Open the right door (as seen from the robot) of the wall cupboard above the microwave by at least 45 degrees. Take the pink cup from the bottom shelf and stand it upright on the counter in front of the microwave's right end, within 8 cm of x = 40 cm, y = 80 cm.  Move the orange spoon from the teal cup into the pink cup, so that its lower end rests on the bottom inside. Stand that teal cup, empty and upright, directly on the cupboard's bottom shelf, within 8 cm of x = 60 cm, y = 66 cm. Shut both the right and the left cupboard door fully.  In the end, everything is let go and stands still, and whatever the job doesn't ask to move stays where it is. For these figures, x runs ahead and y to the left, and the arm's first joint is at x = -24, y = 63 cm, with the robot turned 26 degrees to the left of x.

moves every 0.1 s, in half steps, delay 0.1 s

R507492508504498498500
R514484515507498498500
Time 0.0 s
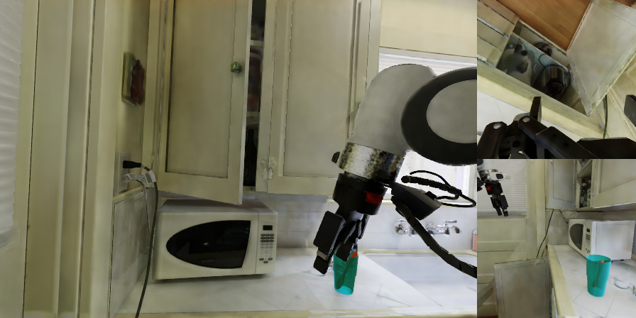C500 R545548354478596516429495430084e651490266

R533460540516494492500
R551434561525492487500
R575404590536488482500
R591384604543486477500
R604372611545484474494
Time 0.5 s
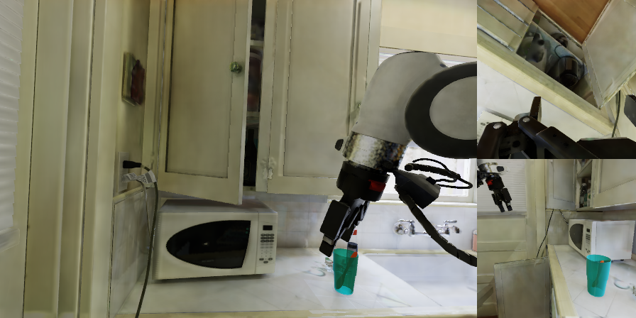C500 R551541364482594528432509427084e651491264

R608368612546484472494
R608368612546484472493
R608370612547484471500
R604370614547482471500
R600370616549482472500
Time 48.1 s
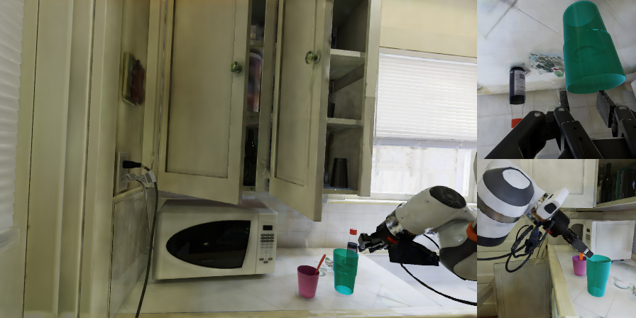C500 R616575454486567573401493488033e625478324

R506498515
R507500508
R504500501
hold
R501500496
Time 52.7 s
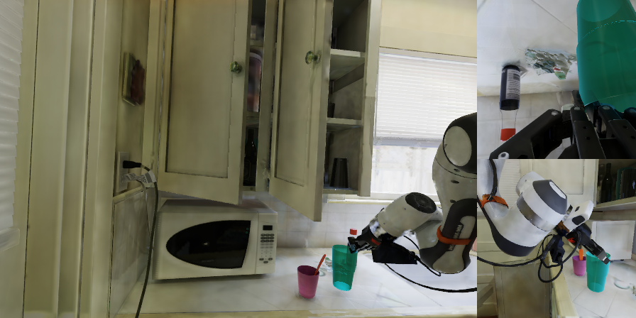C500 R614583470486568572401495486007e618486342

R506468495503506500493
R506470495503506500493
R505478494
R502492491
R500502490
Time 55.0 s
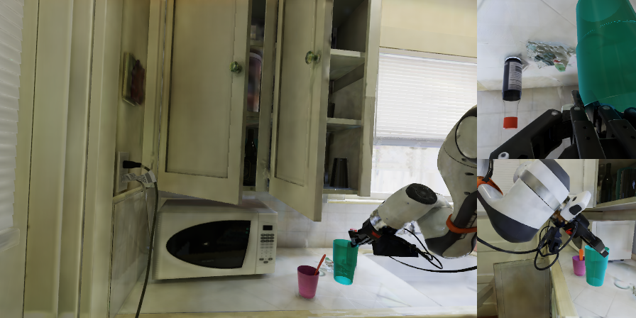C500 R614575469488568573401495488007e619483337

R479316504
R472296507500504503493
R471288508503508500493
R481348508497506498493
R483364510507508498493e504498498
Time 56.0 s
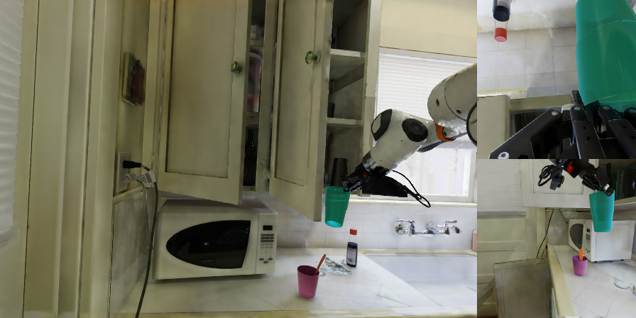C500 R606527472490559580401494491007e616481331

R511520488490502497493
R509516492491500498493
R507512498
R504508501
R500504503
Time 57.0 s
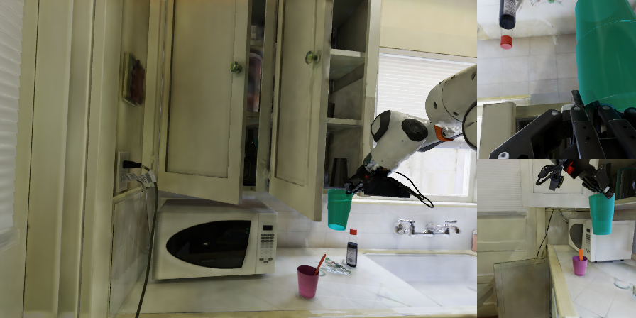C500 R608529471491562578400495492007e616481333

R501502496
R499502494
R496502495
R496500495
R498500496
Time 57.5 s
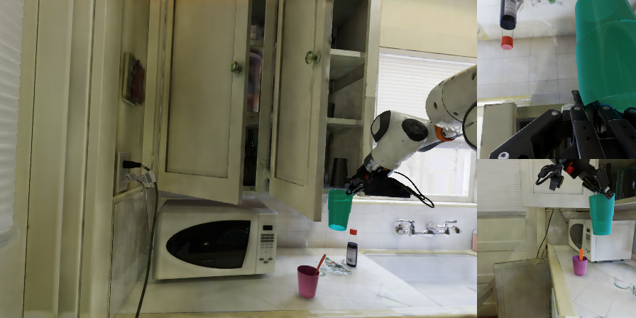C500 R608529471491562578400496492007e616481333

R499500494
R501500496
R501500496
R501498496
R498498496
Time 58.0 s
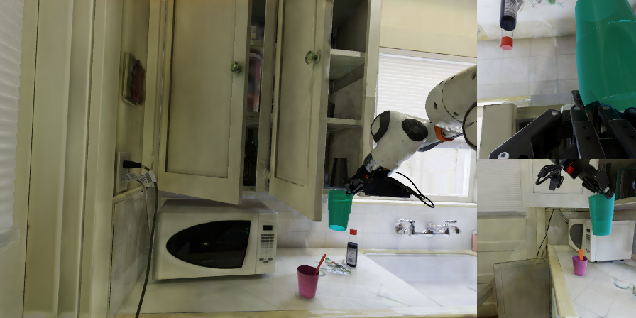C500 R608530471491562578400496492007e616481333

R498498496
R497494490505496504522
R498492486512490504522
R498482476527478508522
R503474470542466507514
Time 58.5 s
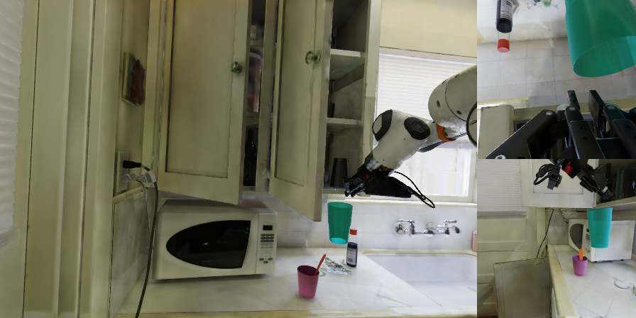C500 R606529469487562577401493489019e617481331

R513464467554468505506e588470381
R522456464562470504500e591474376
R533444470560494500500e600478352
R547436475558518496500e565478338
R559430482549546492500e500476327
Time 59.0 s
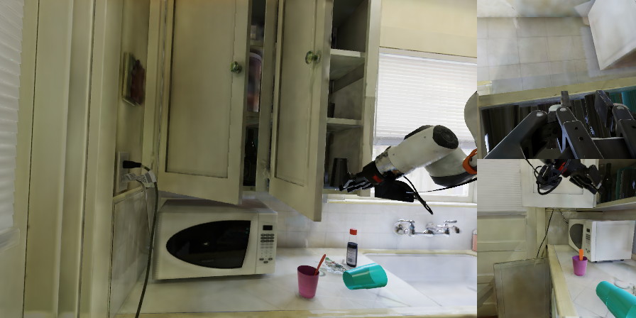C500 R599523464466547581406487468029e624478322

R573434483537570488500e423482326
R583434490513578482500e417486334
R585436497494580475500e415490350
R579446505472568471500e452494381
R566480500455550473500e475498411
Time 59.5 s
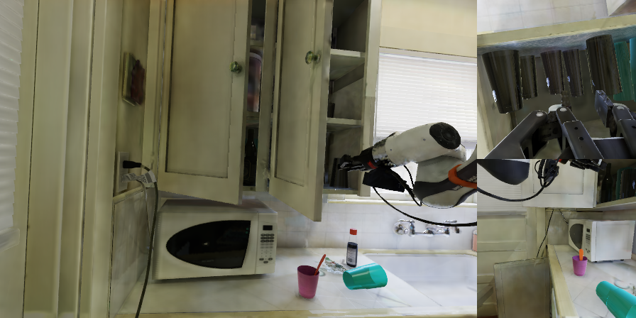C500 R599502467478526594403486481029e624475308

R552482504430530477500e501500456
R537486508416514482500e510500497
R513480512408498486500
R488484513419486491500e506502562
R480494517435482493500e499502574
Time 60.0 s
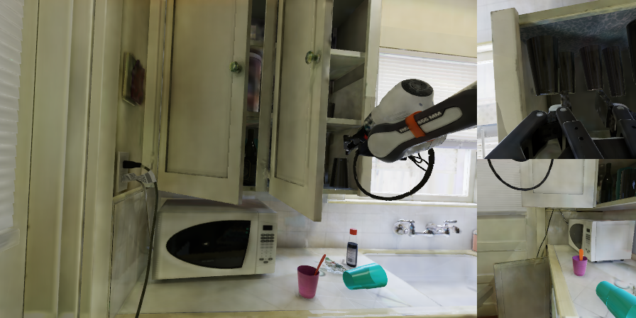C500 R607489469500548588400491505029e622475300

R486520522455484493500
R495546526468488493500
R500562520475490493500
R502562511476492495500
R503558502479492494500
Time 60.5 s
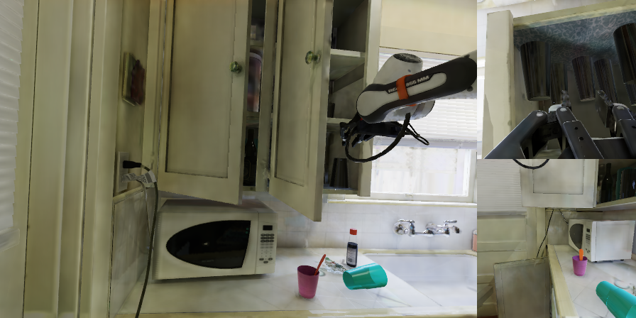C500 R605482471497560580400492502029e622475307

R504552498479492494500
R504546495482492494500
R502536497486494495500
R501524496491496496500
R501514496
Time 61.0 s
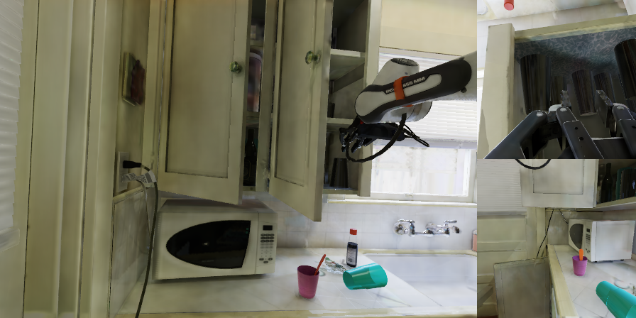C500 R605489472496566575400494499029e622475309

R501506496
hold
hold
hold
R508512496496504505500
R513524492491508508500
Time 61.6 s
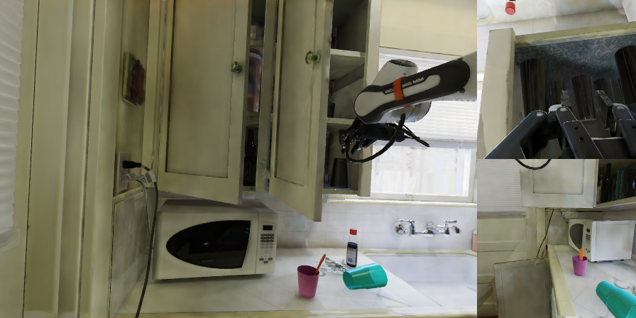C500 R605490472496567574400495499029e622475310

R529560485478520519500
R541592479467530527500
R555624474456540535500
R565644471450546540500
R572654472447550540500
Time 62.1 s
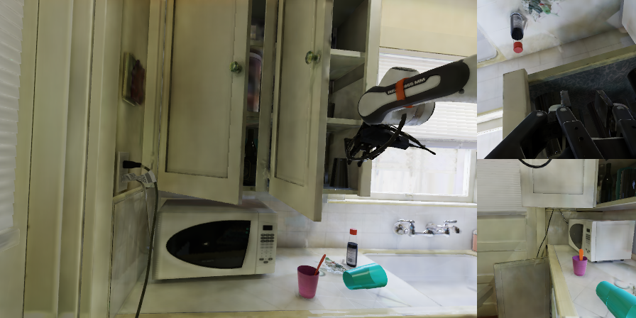C500 R612506467494582558403481517029e622476312

R575658471446552542500
R575656477447552540506
R575654484447552540506
R577650498449550537500
R577644511451548535500
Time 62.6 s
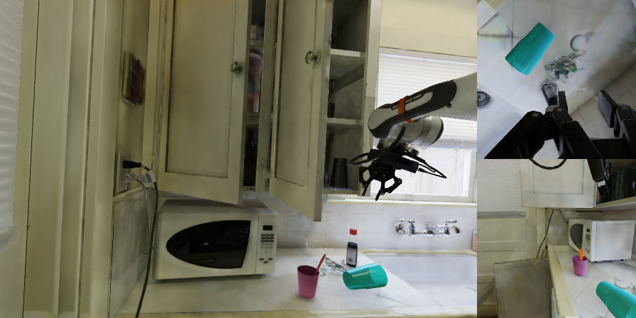C500 R625536460483594529420469552036e623478323

R579642525453546532500
R580642533454546531500
R583644540454544531500
R585644544454544531500
R588644546454542531500
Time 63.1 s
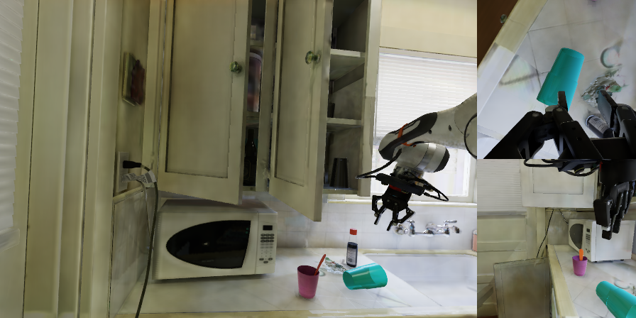C500 R636559462467594509440472575036e625486341

R591644549454542528500
R585640547455540526500
R576636545457538523500
R557624541464534521500
R543614535470530517500
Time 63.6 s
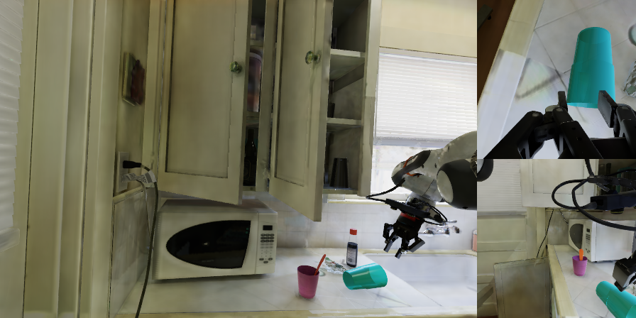C500 R648585467450587493462485591036e634506363

R531586529476524512500
R524560521481520508500
R521528516488516506500
R519508512493514502500
R518498509494512501500
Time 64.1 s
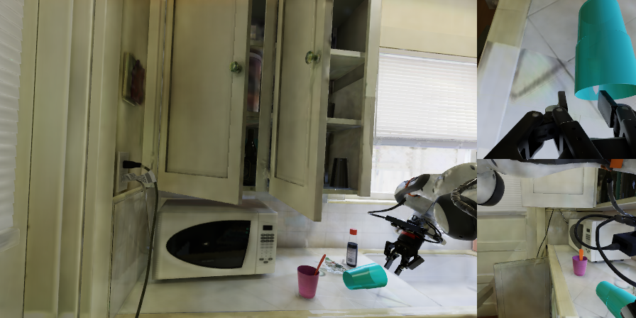C500 R651600471444582488469493595036e640521372

R518494503494512501500
R519498502494512501500
R520502500494512501500
R518504499496508502500
R513506500
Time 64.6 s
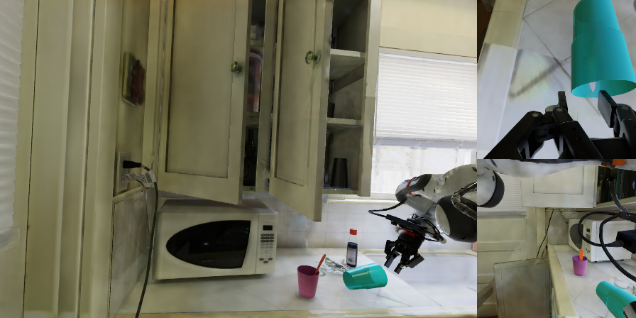C500 R652599471443582489473494596036e642523372

R506504499
hold
hold
hold
hold
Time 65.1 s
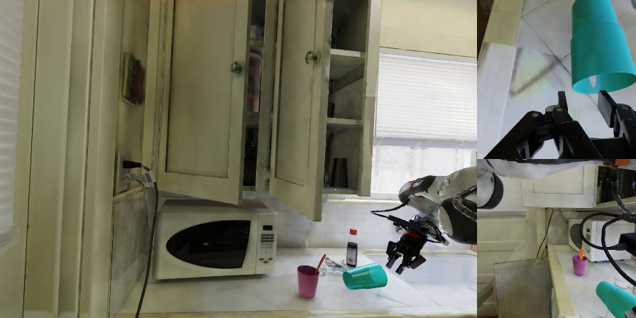C500 R653600472442581489475495597036e643524372

hold
hold
hold
hold
R492508497500502497500
R486516495501506496500
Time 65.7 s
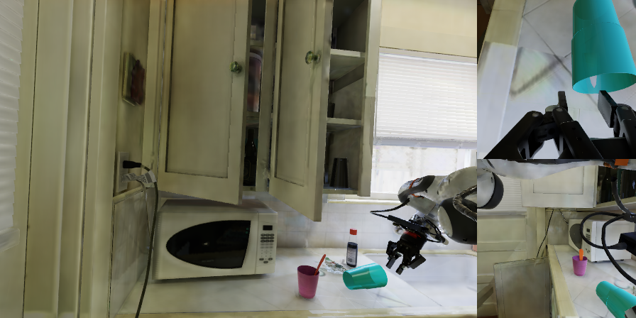C500 R653600472443581489474495596036e643524372

R476532492502508494500
R470542487502510494500
R468542483502508494500
R469538481502508497500
R472536481502506497500
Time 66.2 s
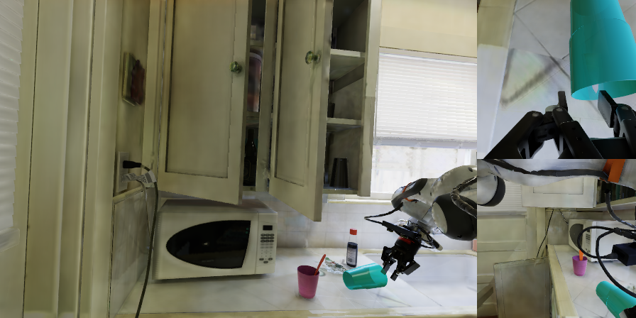C500 R648607472444583490476496597036e639522373

R474534481
R479530481
R482524484
R490512487
R494502491506502502500
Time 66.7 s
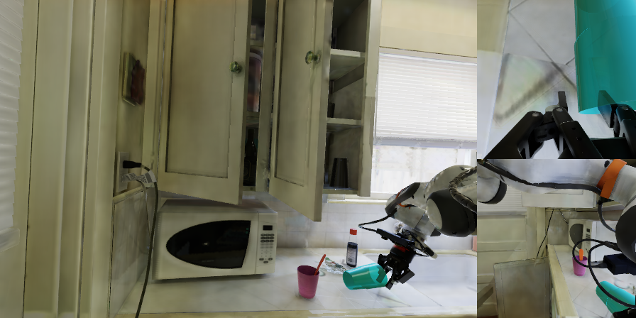C500 R643614470446583490478498597036e636520372

R498494493506502502500
R499492494506502502500
R499492494506502502464
R499494494506502502464
R498496493506502502467
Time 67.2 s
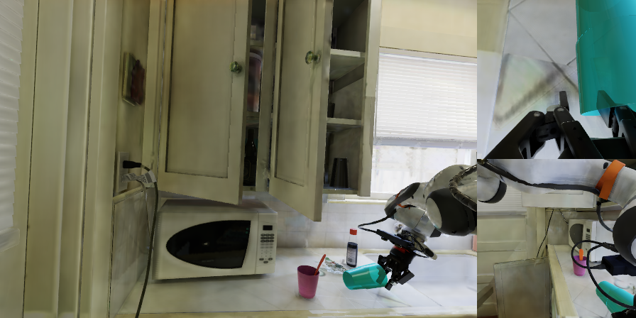C500 R643614470446584490478497597029e635519372

R496498492503502502476
R496502492502502501484
R498504496499500502491
R498504499500500500491
R502504501498500499491
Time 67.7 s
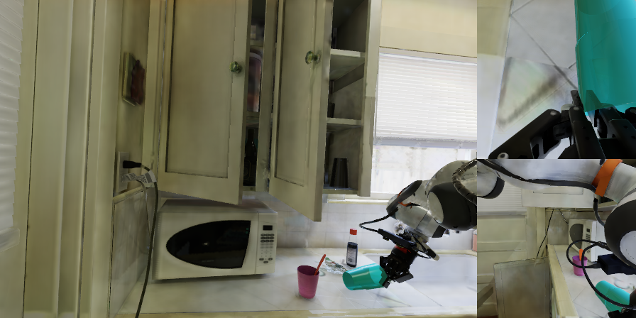C500 R643613469445583493479494598009e635516371

R502504501
R502504501
R502504501
R502504501
R502494501499500494491
R499482502503500490491
R497466500504500481491
R497450498507500475491
R492432491506500469491
R486420485507502468491
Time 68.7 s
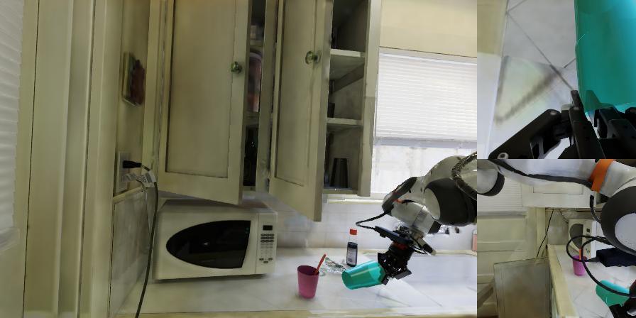C500 R643610471452588495477493597009e631513369

R486428482505502474491
R490440480504502478491
R497464480502502487491
R505484484500504493491
R507494488
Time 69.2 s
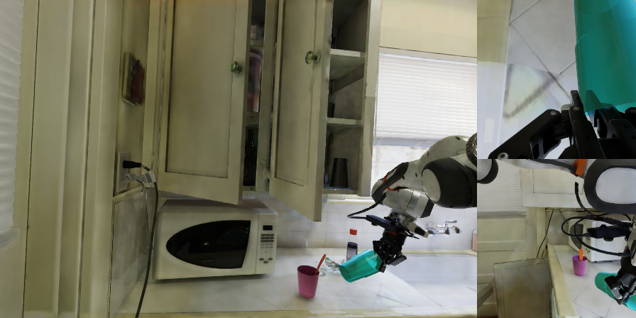C500 R640600470464593498476493597009e625503363

R507498490
R506496495
R502492497
R501490498
R500492497
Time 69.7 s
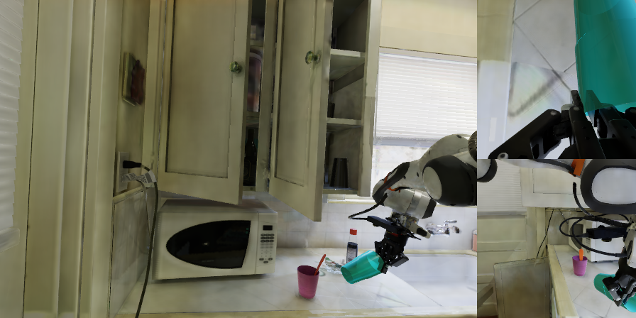C500 R641600469465594498477494597009e624502362

R498494499
hold
R497502500
R499504502
hold
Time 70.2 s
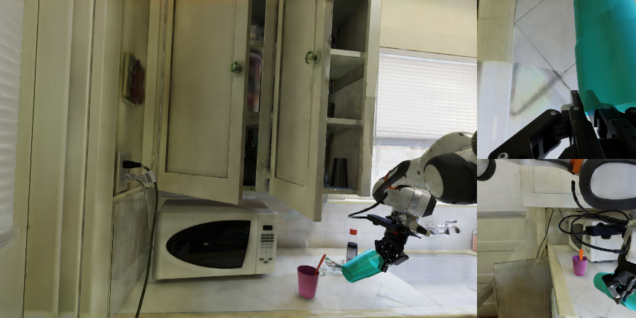C500 R641599468466594498478494597009e624501361

hold
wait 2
R500488500504494498491
R497474498508490493491
R486438492518480486491
R478406483529470479491
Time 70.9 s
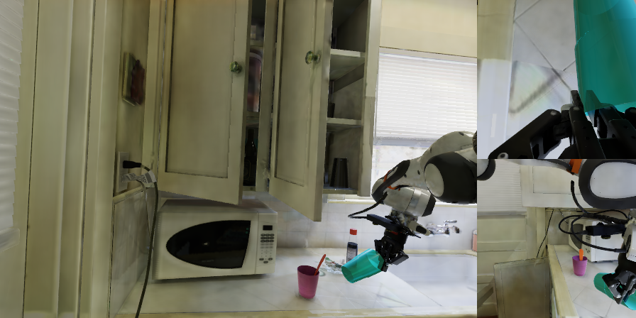C500 R641598469468595499476493597009e624500359

R465378473535460474491
R458362463539456472491
R455358456539454472491
R459362454538454473491
R458362456538454473491
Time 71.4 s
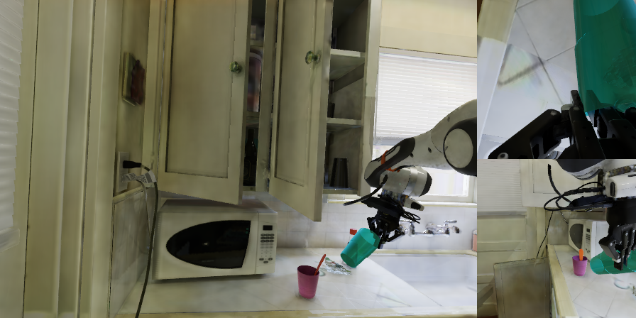C500 R636575469485598516452479585009e621487343

R456362462536454472491
R450358467536456472491
R444354475535458474491
R443354479535458474491
R444354485532458474491
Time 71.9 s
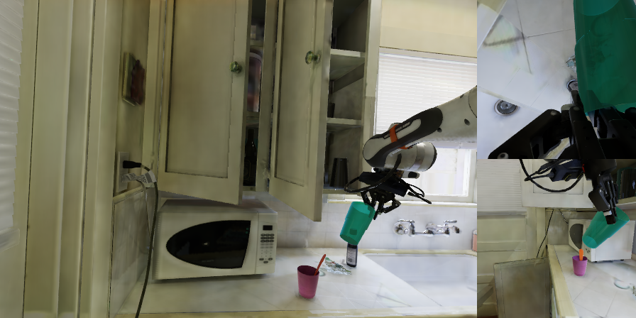C500 R627546465497593537428472563009e622478322

R446356489533458473491
R447356497535458471491
R448364506535458471491
R450374513533458470491
R455380523534456468491
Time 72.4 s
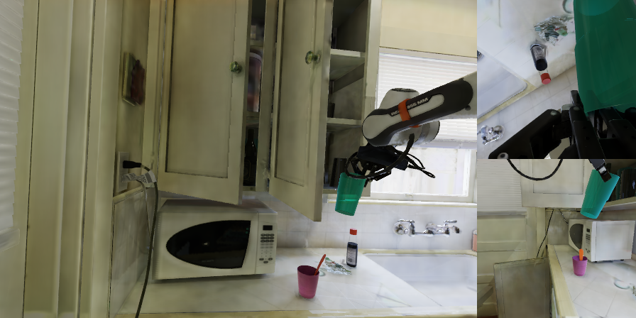C500 R616516465501582558410475536009e624475309

R456382532537454465491
R459390537535458467491
R463398539531460469491
R475424533524470475491
R483446530517478480491
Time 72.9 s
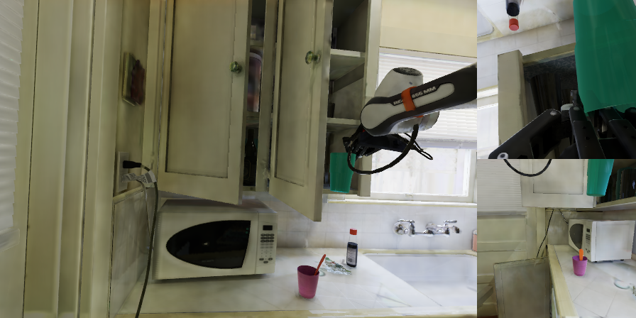C500 R606495468497566575401488507009e625475305

R495470524510486487491
R500486520503492492491
R504494518499496494491
R505496516
R505498516
